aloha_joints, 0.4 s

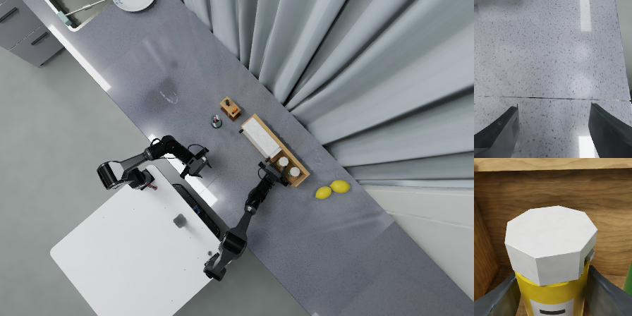R joints 19 126 -84 20 -26 -12, 585 -126 43, 96 17 -24, 17 -99 0, 44. L joints -11 85 -67 -47 67 85, 283 87 115, 10 -70 -71, -99 -12 -2, 55. Camera 358 -55 1299, 6 7 -100, 75 -66 0
[-0.187, 1.490, -1.169, -0.815, 1.166, 1.485, 0.53, 0.336, 2.207, -1.458, 0.350, -0.450, -0.208, 0.42]

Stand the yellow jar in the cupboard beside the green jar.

[-0.187, 1.490, -1.169, -0.815, 1.166, 1.485, 0.53, 0.329, 2.215, -1.464, 0.337, -0.442, -0.198, 0.00]
